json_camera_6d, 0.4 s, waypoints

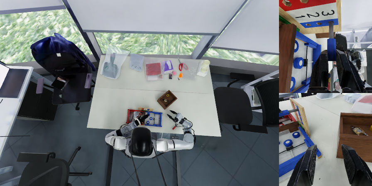R 263 175 1031, -75 -52 41, 64 -72 27, 38. L 71 195 1022, 80 -47 38, 25 -30 -92, 13. Camera 1122, 1 -32 -95
{"right": {"position": [0.263, 0.175, 1.031], "rotation": [-0.155, -0.470, -0.869, 0.643, -0.716, 0.272], "gripper": 0.038}, "left": {"position": [0.071, 0.195, 1.022], "rotation": [-0.548, -0.828, 0.121, 0.253, -0.302, -0.919], "gripper": 0.013}}

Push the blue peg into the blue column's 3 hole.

{"right": {"position": [0.263, 0.175, 1.031], "rotation": [-0.157, -0.470, -0.869, 0.642, -0.717, 0.272], "gripper": 0.039}, "left": {"position": [0.072, 0.189, 1.025], "rotation": [-0.548, -0.828, 0.120, 0.256, -0.303, -0.918], "gripper": 0.000}}
